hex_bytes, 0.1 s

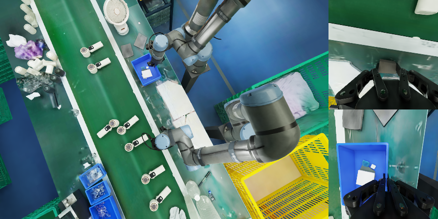R -69 1026 476, -17 98 3, 88 14 46, 4. L 31 1054 -19, 14 98 11, -59 -1 81, 53. Camera 1071, 0 99 15, 100 0 0

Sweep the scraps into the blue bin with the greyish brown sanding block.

8018037F7800800800B757FF8007FB800800800253
